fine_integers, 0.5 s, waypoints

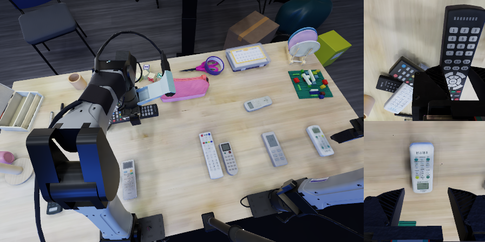R 149 -506 112, 1 8 -100, -1 100 8, 74. L 396 196 78, 10 8 -99, -99 -3 -10, 46. Camera 71 74 661, 40 -8 -91, -19 -98 0
14881,-50600,11216,-205,31330,1254,7368,39605,19595,7766,-21699,20927,-266,4577

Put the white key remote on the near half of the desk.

14868,-50600,11203,-205,31331,1258,7402,32572,7546,5110,-12229,28748,305,0
